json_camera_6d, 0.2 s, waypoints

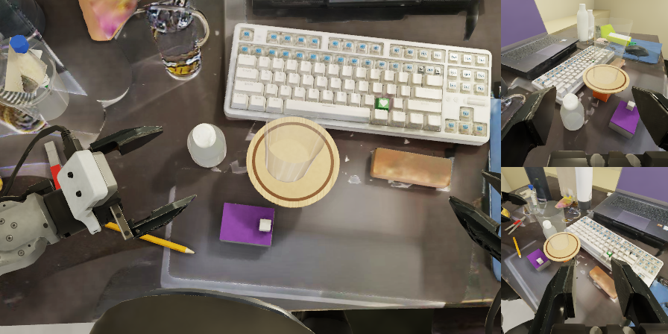R 212 24 513, -56 -60 57, 78 -60 15, 35. L -88 -1 593, 87 -40 28, 46 86 -20, 79. Camera 729, 0 -23 -97
{"right": {"position": [0.212, 0.024, 0.513], "rotation": [-0.257, -0.532, -0.807, 0.785, -0.602, 0.147], "gripper": 0.035}, "left": {"position": [-0.088, -0.001, 0.593], "rotation": [0.159, -0.300, -0.941, 0.462, 0.865, -0.198], "gripper": 0.079}}

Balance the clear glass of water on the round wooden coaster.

{"right": {"position": [0.212, 0.024, 0.513], "rotation": [-0.256, -0.532, -0.807, 0.785, -0.602, 0.148], "gripper": 0.036}, "left": {"position": [-0.112, -0.007, 0.589], "rotation": [0.139, -0.303, -0.943, 0.499, 0.844, -0.198], "gripper": 0.079}}
